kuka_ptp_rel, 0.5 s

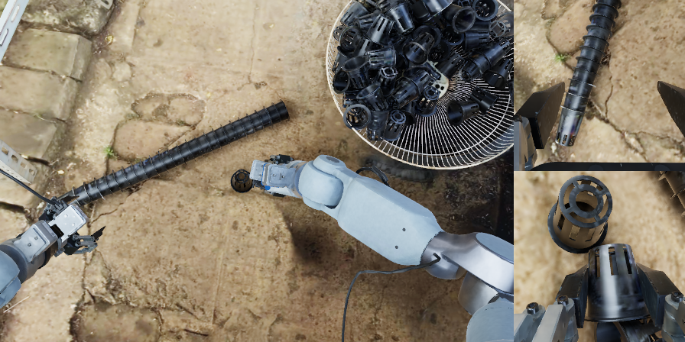R joints -38 66 -28 62 0 -25 -21, 503 -86 21, 39 29 -87, 88 -39 26, 41. L joints -13 -23 95 -90 -47 0 10, 464 284 194, 43 -42 -80, -86 -46 -22, 78. Camera 153 17 1390, 25 -6 -97, -24 -97 0

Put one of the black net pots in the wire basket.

R: PTP_REL {A1 -2.76, A2 -6.53, A3 3.58, A4 16.41, A5 2.88, A6 -9.79, A7 0.40}
R: GRIP(0.0)
L: GRIP(78.6)
